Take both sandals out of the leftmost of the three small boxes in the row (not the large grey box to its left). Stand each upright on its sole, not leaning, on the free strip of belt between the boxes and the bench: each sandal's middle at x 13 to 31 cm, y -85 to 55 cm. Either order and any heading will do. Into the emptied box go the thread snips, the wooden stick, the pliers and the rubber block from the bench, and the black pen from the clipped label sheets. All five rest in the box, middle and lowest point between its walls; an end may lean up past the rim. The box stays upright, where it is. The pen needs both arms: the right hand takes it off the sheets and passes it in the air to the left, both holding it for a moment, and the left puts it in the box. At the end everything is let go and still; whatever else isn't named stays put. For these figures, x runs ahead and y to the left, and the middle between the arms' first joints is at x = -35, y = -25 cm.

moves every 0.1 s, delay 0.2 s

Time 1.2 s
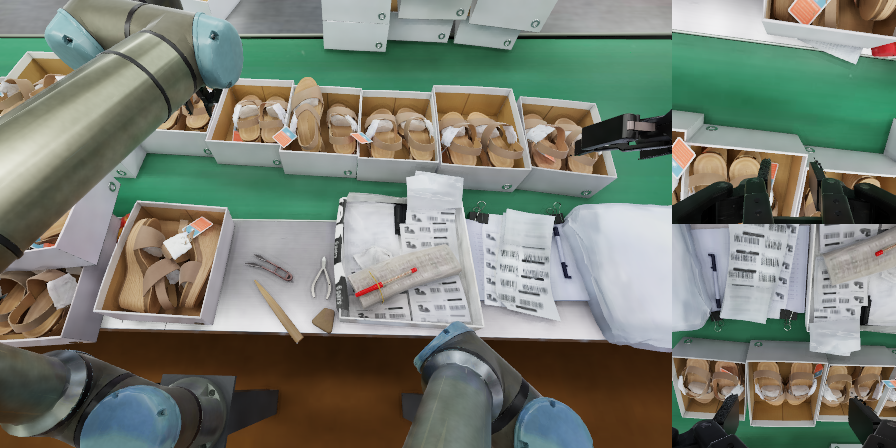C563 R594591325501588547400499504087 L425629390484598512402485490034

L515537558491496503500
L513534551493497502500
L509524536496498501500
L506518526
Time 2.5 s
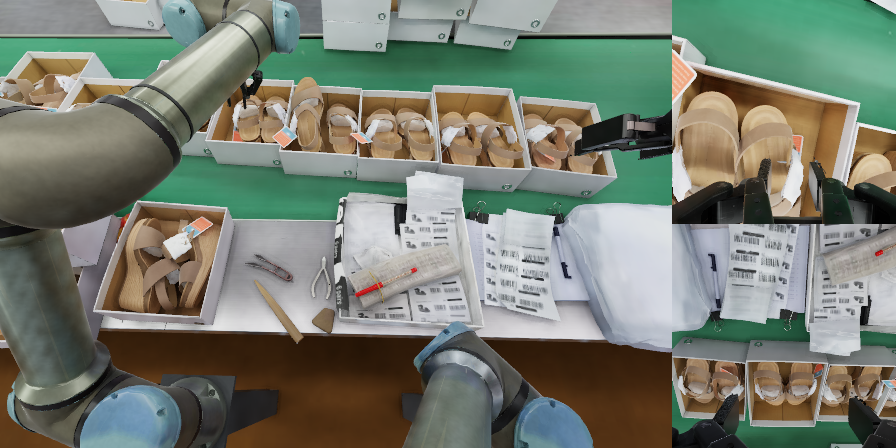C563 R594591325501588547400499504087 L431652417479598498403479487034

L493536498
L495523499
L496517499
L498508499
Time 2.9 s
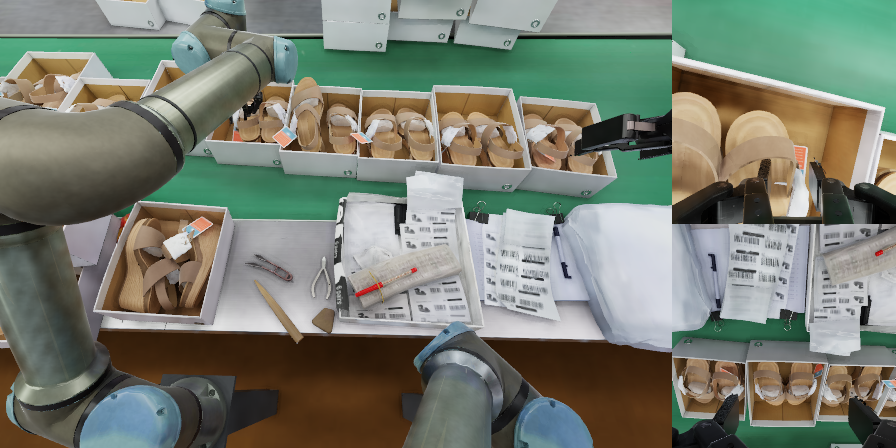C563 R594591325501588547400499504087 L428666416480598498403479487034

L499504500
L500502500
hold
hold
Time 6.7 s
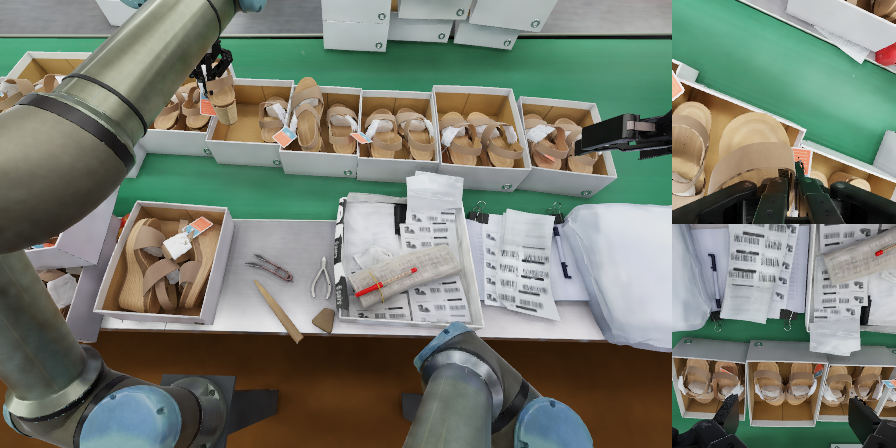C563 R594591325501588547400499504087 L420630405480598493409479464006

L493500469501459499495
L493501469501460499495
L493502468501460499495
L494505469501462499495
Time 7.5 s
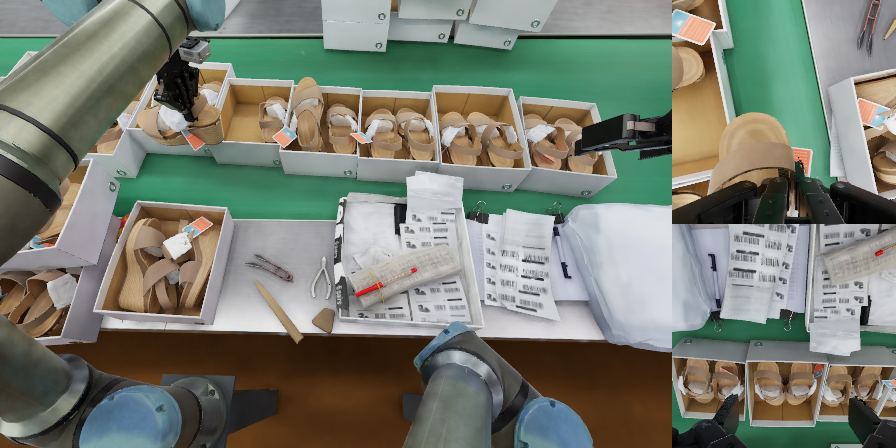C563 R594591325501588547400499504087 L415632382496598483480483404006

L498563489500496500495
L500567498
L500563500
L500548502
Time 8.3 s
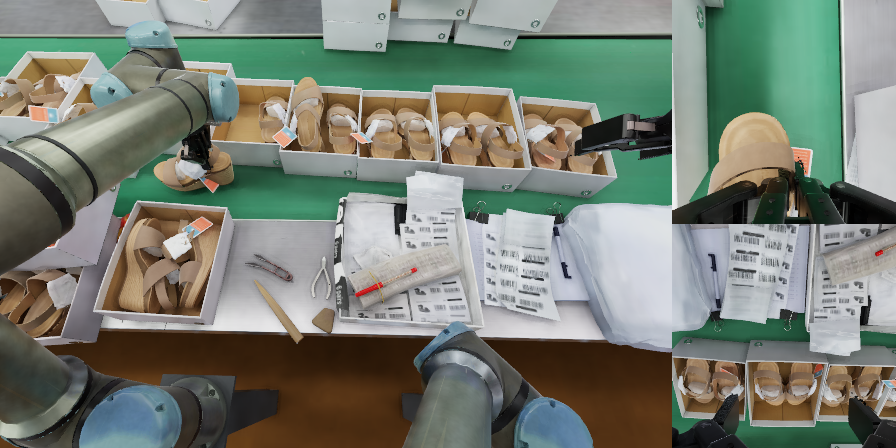C563 R594591325501588547400499504087 L413667375498599484493483402006

L500505500
hold
hold
hold
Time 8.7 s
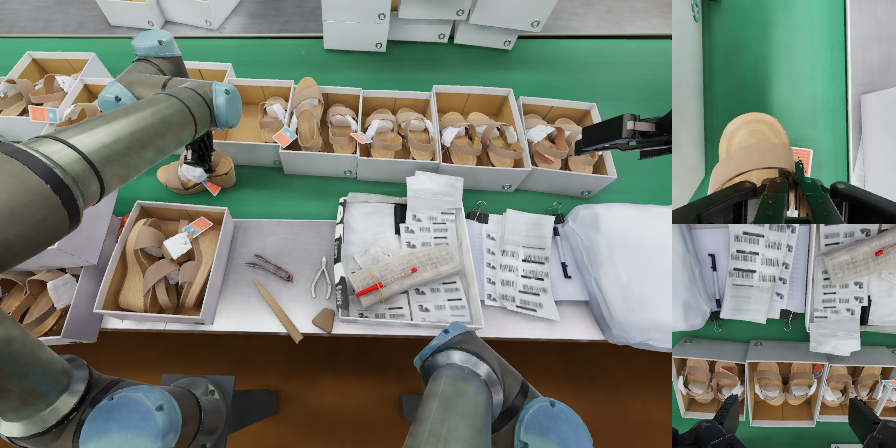C563 R594591325501588547400499504087 L413669375498599483493483402006

L500501499499500500522
L500501500500500500522
L500501499500500500522
L501501500500500500511
hold
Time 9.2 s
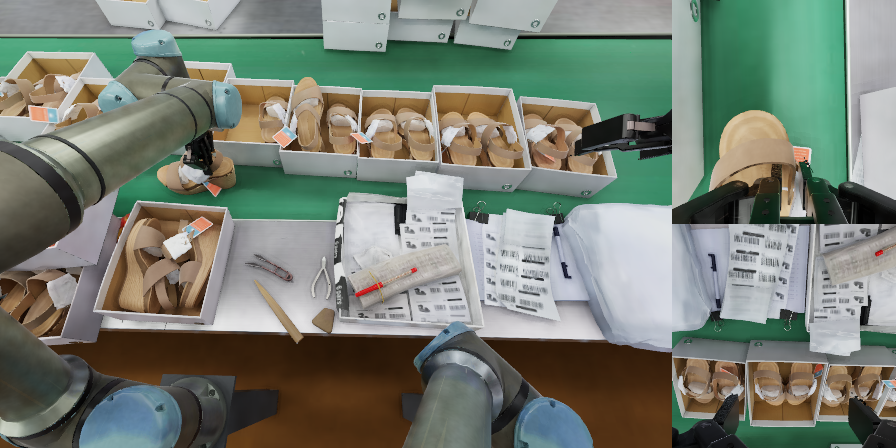C563 R594591325501588547400499504087 L413670375498599483493483402022

hold
hold
hold
L501486503
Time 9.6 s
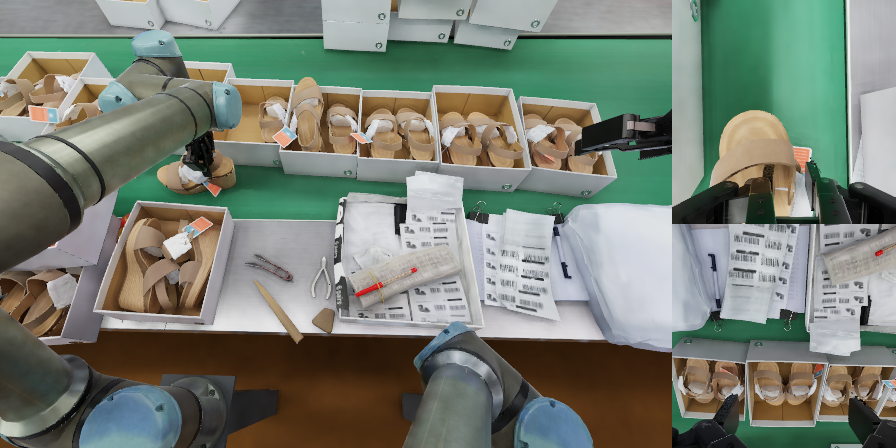C563 R594591325501588547400499504087 L413670375498599483493483402027

L502472506
L508455518501505499500
L513450526501510499500
L520457534502523498500
L522471535502531498500
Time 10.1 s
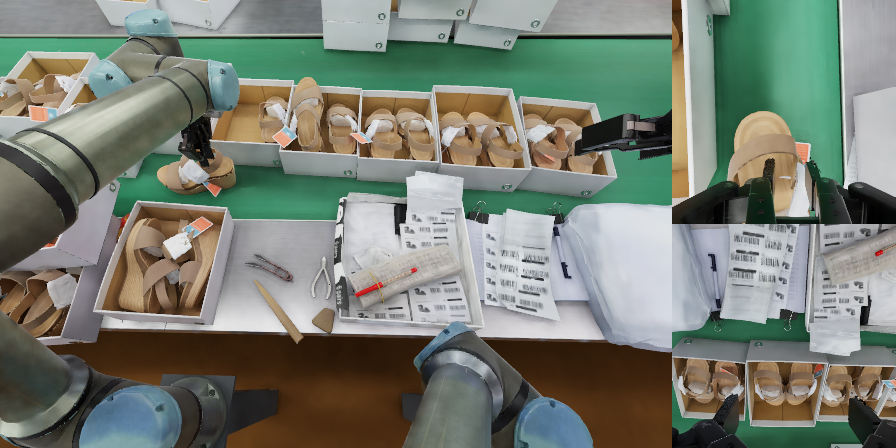C563 R594591325501588547400499504087 L415659379498599483489483402027

L525486537503540497500
L526491538503542497500
L527497537503544497500
L527498538503544497500
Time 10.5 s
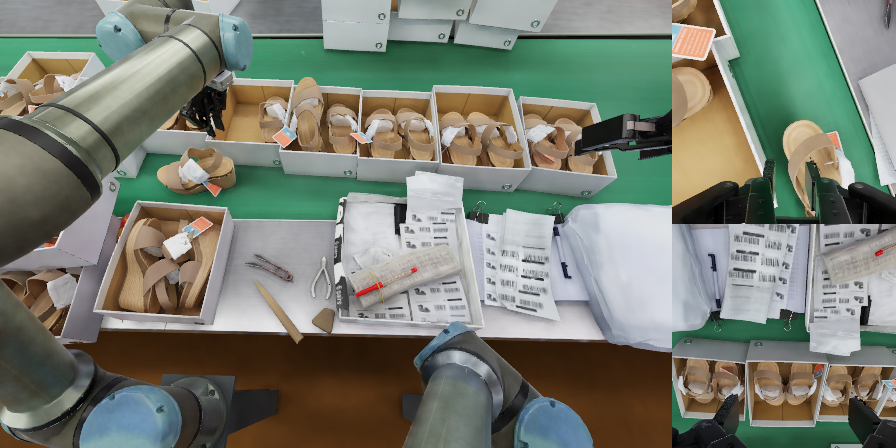C563 R594591325501588547400499504087 L423649392495599488451487414027

L527500538503544497500
L527499539503544497500
L527499539503539497500
L527499538502535498500
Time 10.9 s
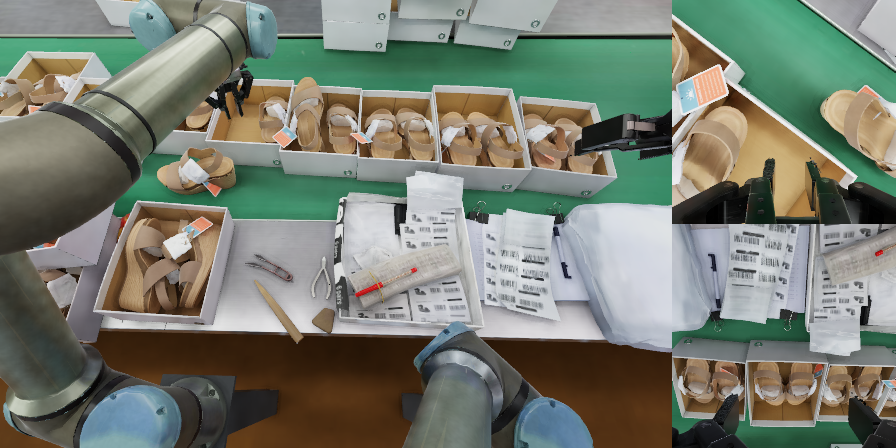C563 R594591325501588547400499504087 L433648406494600494412492453027

L523500531502525498500
L518500524501518499500
L509500512501507499500
L504500505
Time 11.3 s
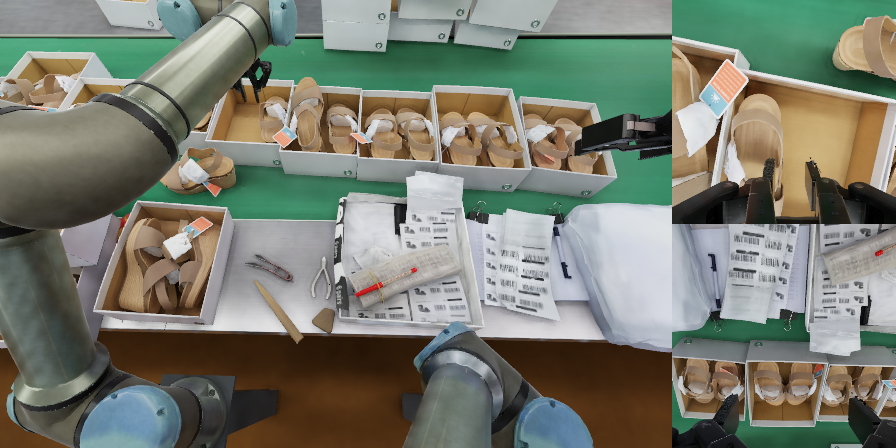C563 R594591325501588547400499504087 L442648419496600499400496491027

hold
hold
hold
L500510498500500500507
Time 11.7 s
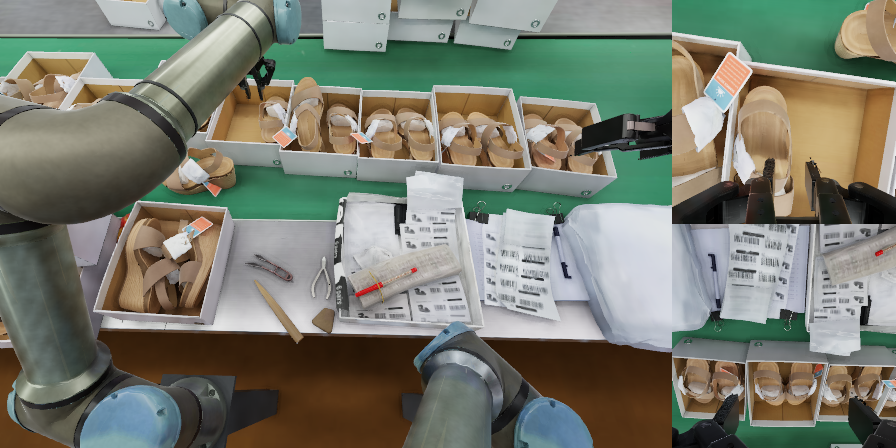C563 R594591325501588547400499504087 L443648422496600500400496495027

L500522498500500500507
L499540497500500500507
L499549498
L499547498
L499537499
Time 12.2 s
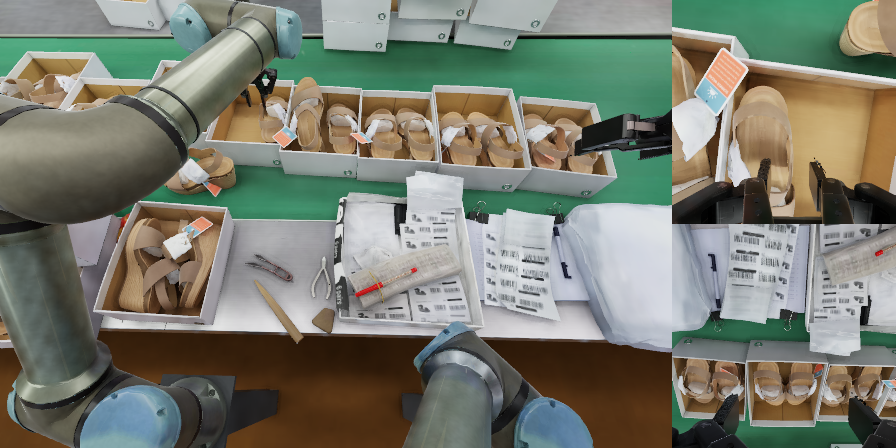C563 R594591325501588547400499504087 L443657421496600500400496495034

L499524499
L499518499
L499509500
L499505500
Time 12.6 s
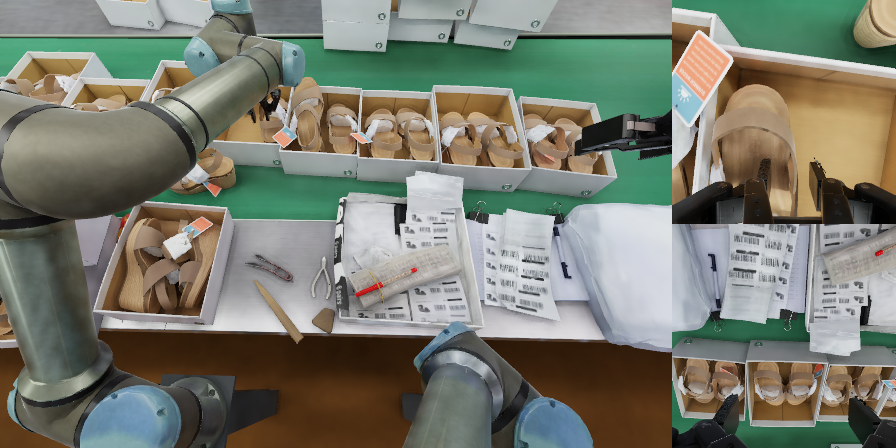C563 R594591325501588547400499504087 L443669420496600500400496495034

hold
hold
hold
L500501500499499500466
L500500500499499500466
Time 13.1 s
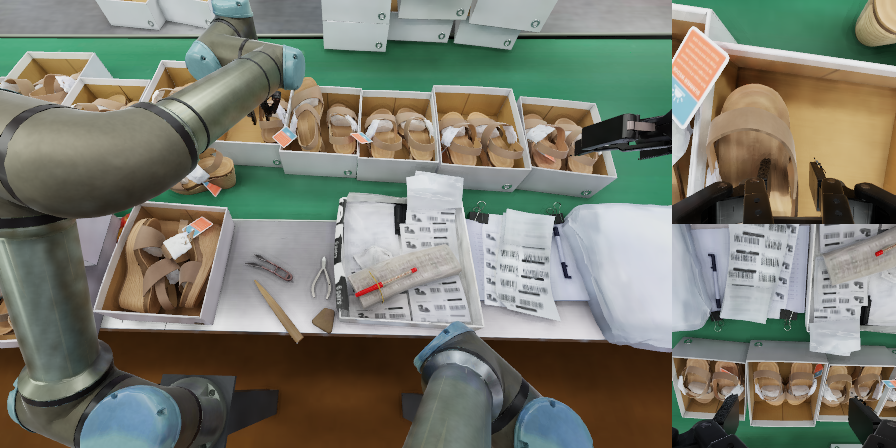C563 R594591325501588547400499504087 L443670421496600500400496495034

L500500500500499500466
L500500500500500500481
L500500500500500501493
L500500500500500501493
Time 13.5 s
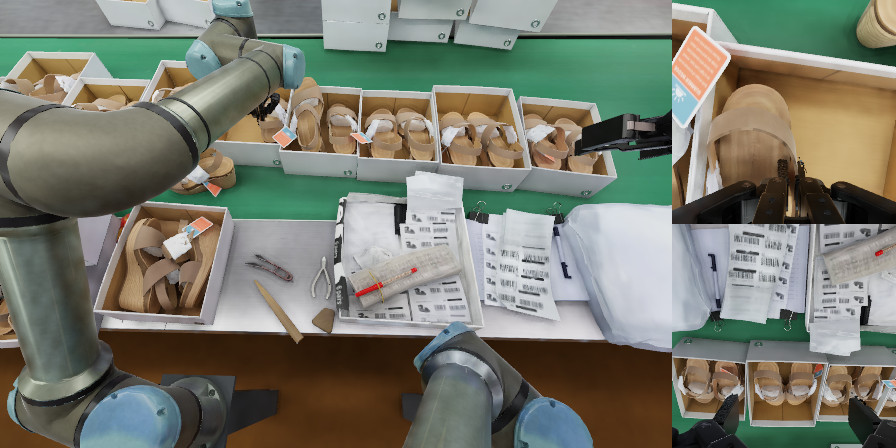C563 R594591325501588547400499504087 L443671420497600500400497494007

L499500500500500501493
hold
L496487501
L493475501
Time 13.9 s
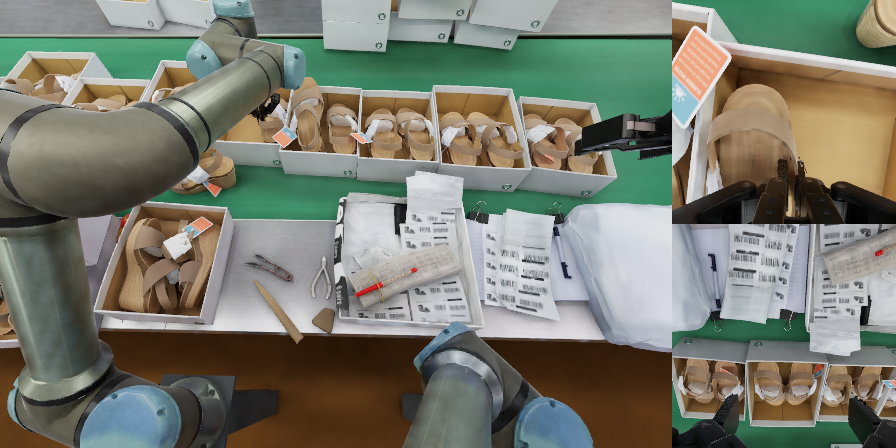C563 R594591325501588547400499504087 L443670420496600500400496495007

L490449501
L490432502501500499495
L491427502501500499495
L493434502501500500495
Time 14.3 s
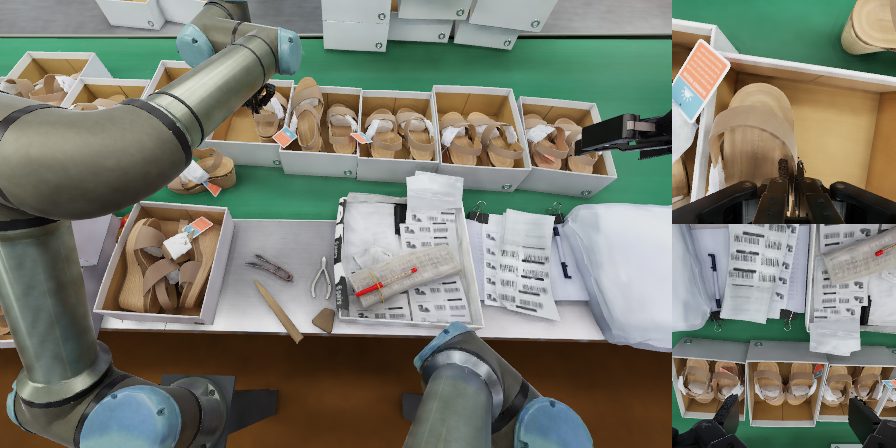C563 R594591325501588547400499504087 L440656421496600499400496495005

L496451501
L497464501
L498483500
L499491500
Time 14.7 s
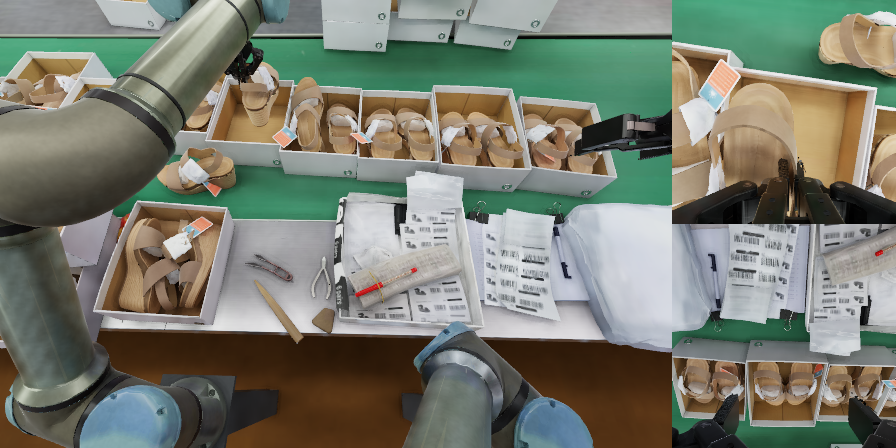C563 R594591325501588547400499504087 L438639421496600499400496495005

L500497500
L500497500
L500497500
L500497500
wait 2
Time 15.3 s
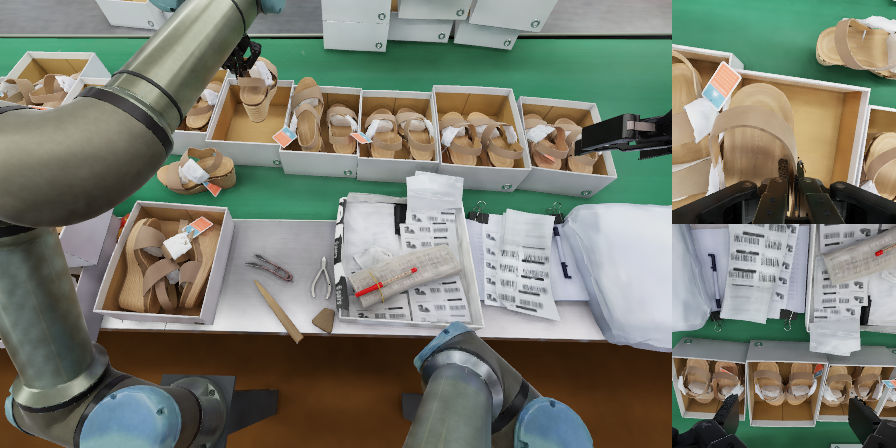C563 R594591325501588547400499504087 L438636421496600500400496495005

hold
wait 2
L506494490500499500495
L512488480500498500495
L522486460500485499495
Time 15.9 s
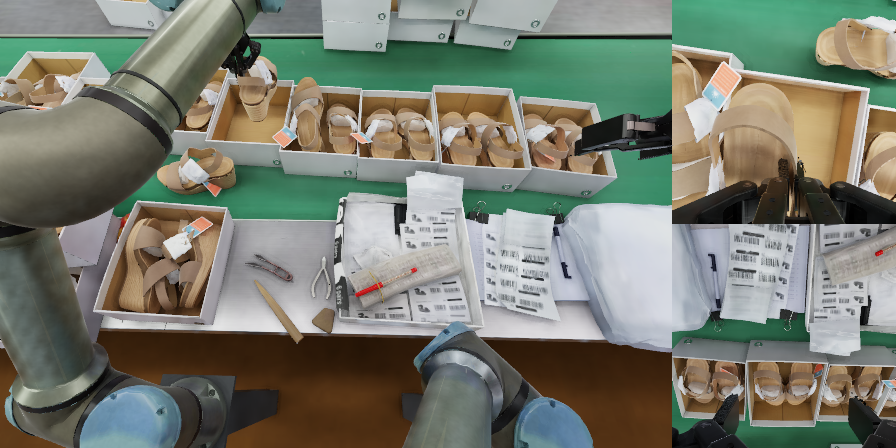C563 R594591325501588547400499504087 L438635420496600500400496494005

L528487449501472498495
L531492445502461498495
L530496449502459498495
L527501453501458498495
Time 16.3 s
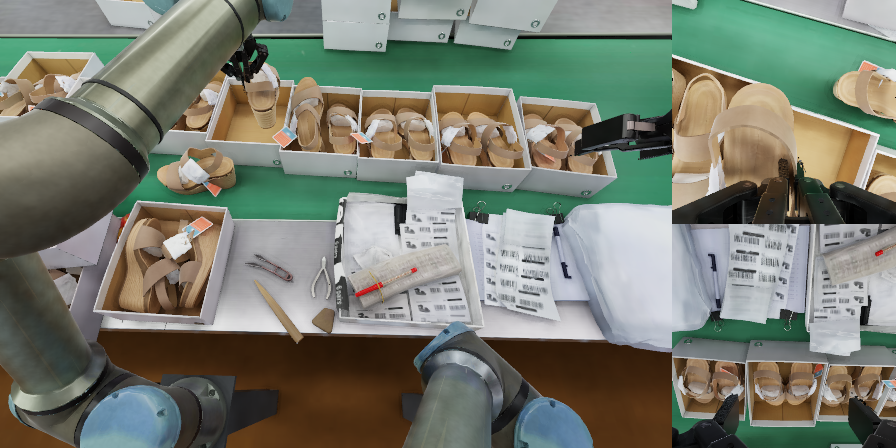C563 R594591325501588547400499504087 L447629404497600500406497466005

L526501454501458498495
L526501455502458498495
L526501454502458498495
L527503451502458498495
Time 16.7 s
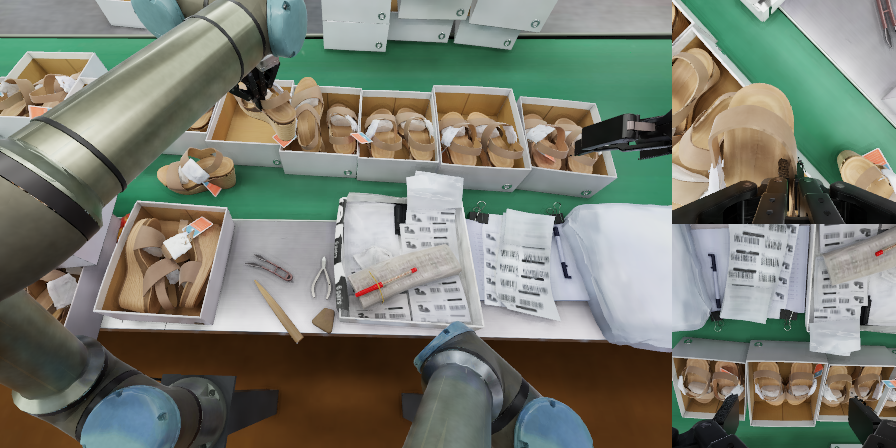C563 R594591325501588547400499504087 L457629387499600501437500422005

L529506449501459498495
L527520453501468499495
L523532460501476499495
L514554475500488500495
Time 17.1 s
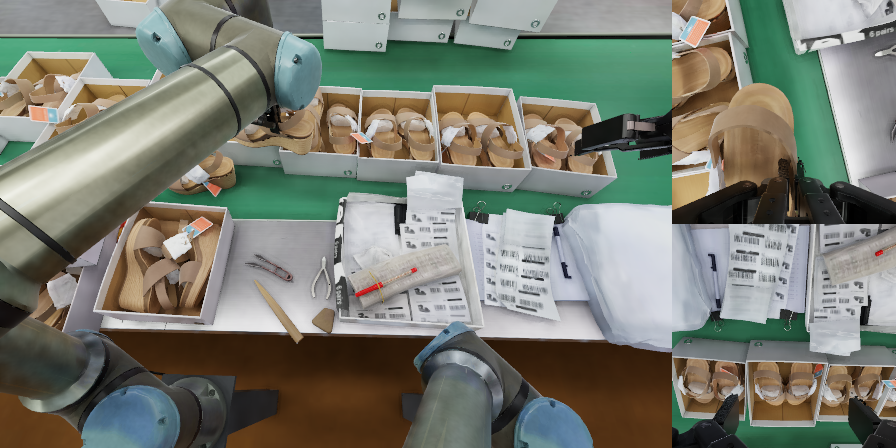C563 R594591325501588547400499504087 L466631371500600503477503403005

L509567487500495500495
L503573497
L501568500
L499552501
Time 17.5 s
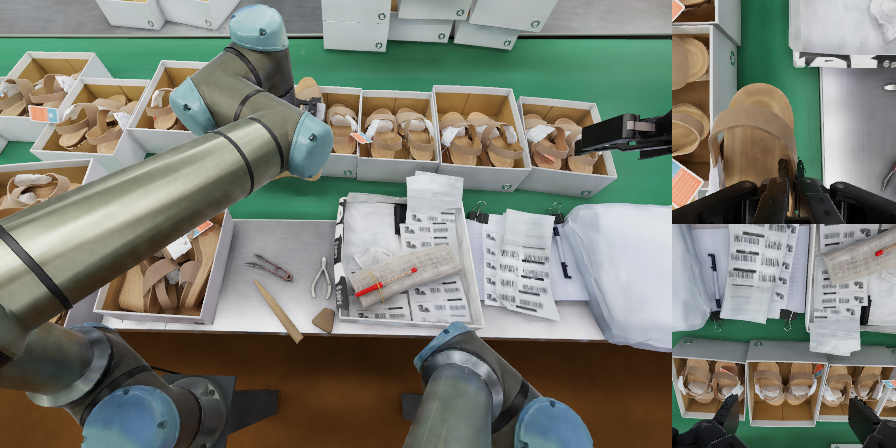C563 R594591325501588547400499504087 L472649363500600504493504400005

L499540501
L499525500
L499519500
L499510499
